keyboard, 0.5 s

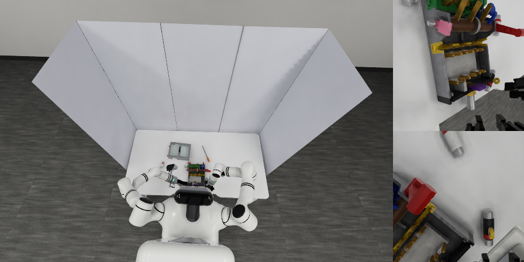R 107 1424 303, -13 99 -12, 67 0 -74, 33. L -44 1401 312, 70 70 -14, 69 -72 -11, 26. Camera 1504, 1 87 50, 100 -1 0

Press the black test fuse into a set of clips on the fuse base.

R> d17 f19 w16 x1 L> d1 r1 w1 x1
